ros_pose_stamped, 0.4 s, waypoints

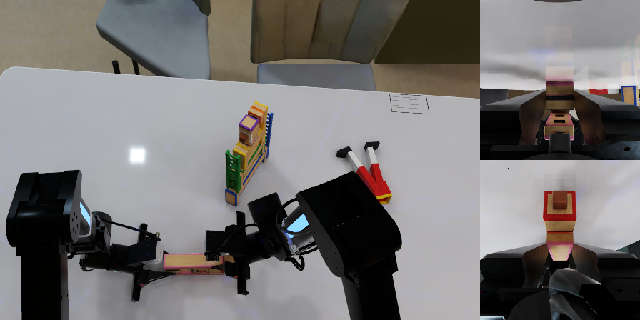R 317 21 66, 3 71 -70, -100 2 -1, 31. L 321 124 16, -3 -87 -50, 100 -4 1, 31. Camera 6 -11 1023, 50 -2 -86, -4 -100 1
right_pose: {position: {x: 0.3171, y: 0.0206, z: 0.0656}, orientation: {x: -0.647, y: 0.658, z: 0.265, w: 0.281}}
right_gripper: {position: 0.0312}
left_pose: {position: {x: 0.3206, y: 0.1240, z: 0.0162}, orientation: {x: 0.624, y: 0.598, z: -0.358, w: 0.352}}
left_gripper: {position: 0.0311}

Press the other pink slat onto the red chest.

right_pose: {position: {x: 0.3183, y: 0.0202, z: 0.0651}, orientation: {x: -0.648, y: 0.658, z: 0.263, w: 0.280}}
right_gripper: {position: 0.0486}
left_pose: {position: {x: 0.3210, y: 0.1257, z: 0.0156}, orientation: {x: 0.625, y: 0.602, z: -0.355, w: 0.348}}
left_gripper: {position: 0.0487}
